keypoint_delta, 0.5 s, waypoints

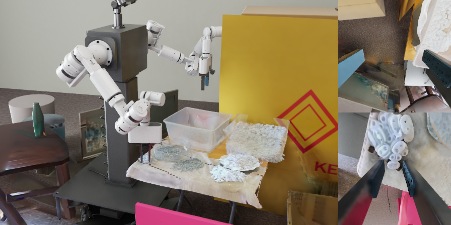R -115 863 1708, 0 100 0, 100 0 -2, 29. L 214 644 2231, -1 100 0, -32 0 -95, 94. Camera 890, 0 34 94, 100 0 0

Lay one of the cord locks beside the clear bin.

R500510499505500500495500500 L500500500
